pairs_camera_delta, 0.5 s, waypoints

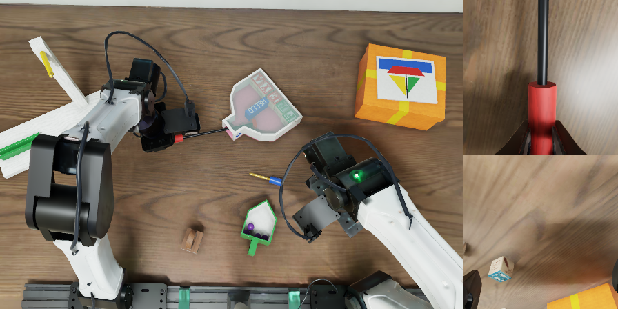R 219 95 794, 21 18 96, -59 -76 27, 90. L -151 -36 919, 20 28 94, 22 92 -32, 16. Camera 892, 2 -33 -95

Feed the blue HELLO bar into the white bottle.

R: position x=+0 y=+0 z=+0 rotation rx=+0.0 ry=+0.0 rz=-0.1 grip=+1 | L: position x=+2 y=+32 z=-13 rotation rx=+0.2 ry=-5.4 rz=-16.2 grip=-16
